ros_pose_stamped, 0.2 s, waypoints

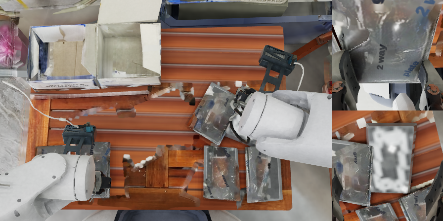R 412 -162 99, 41 -10 -91, -31 -95 -4, 99. L 206 203 40, 2 -3 -100, 5 -100 3, 72. Camera 166 31 988, 23 2 -97, 7 -100 0
right_pose: {position: {x: 0.4117, y: -0.1624, z: 0.0995}, orientation: {x: 0.963, y: -0.157, z: 0.217, w: 0.017}}
right_gripper: {position: 0.0989}
left_pose: {position: {x: 0.2059, y: 0.2031, z: 0.0403}, orientation: {x: 0.999, y: 0.027, z: 0.008, w: 0.017}}
left_gripper: {position: 0.0722}

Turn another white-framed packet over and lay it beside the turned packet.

right_pose: {position: {x: 0.4110, y: -0.1643, z: 0.0960}, orientation: {x: 0.963, y: -0.163, z: 0.213, w: 0.031}}
right_gripper: {position: 0.0976}
left_pose: {position: {x: 0.2022, y: 0.2057, z: 0.0366}, orientation: {x: 0.999, y: 0.032, z: 0.004, w: 0.004}}
left_gripper: {position: 0.0322}
